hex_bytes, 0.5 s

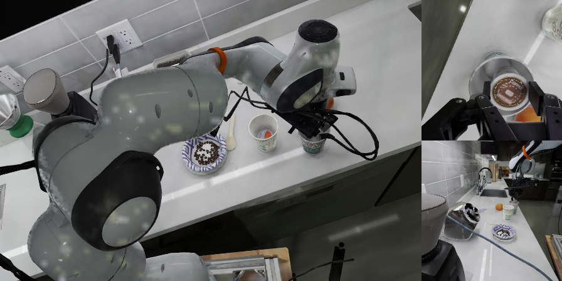R 77 780 441, -2 100 0, -67 -2 74, 48. Camera 925, -23 85 47, 97 26 0

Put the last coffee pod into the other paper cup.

8068008A77F97F8810930
